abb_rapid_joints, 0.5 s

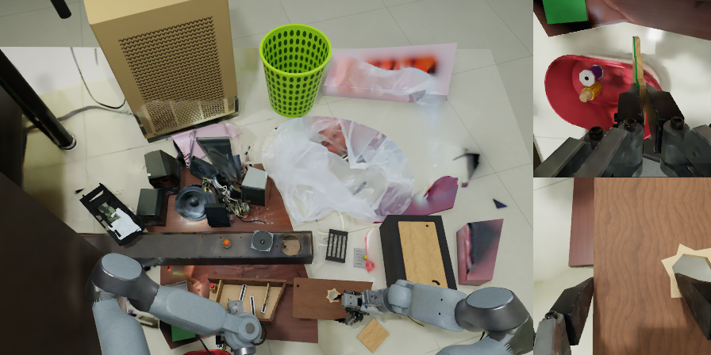R joints 21 36 -119 87 44 17 -20, 320 -232 119, 1 57 -82, 100 -2 0, 69. L joints -8 -59 92 -120 -148 -23 -79, 200 142 179, -1 26 -96, 18 -95 -26, 6. Camera 74 -16 1528, 48 3 -88, 2 -100 -2
T_ROB_R: MoveAbsJ [20.5,35.7,-118.6,87.2,43.5,17.4,-20.4], vmax, fine, tool0;
T_ROB_R: g_MoveTo 68.8;
T_ROB_L: MoveAbsJ [-7.7,-59.5,92.5,-120.3,-148.2,-23.2,-79.4], vmax, fine, tool0;
T_ROB_L: g_MoveTo 5.7;

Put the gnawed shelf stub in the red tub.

T_ROB_R: g_MoveTo 50.4;
T_ROB_L: MoveAbsJ [-6.3,-60.7,104.1,-122.6,-143.7,-31.4,-75.3], vmax, fine, tool0;
T_ROB_L: g_MoveTo 0.0;
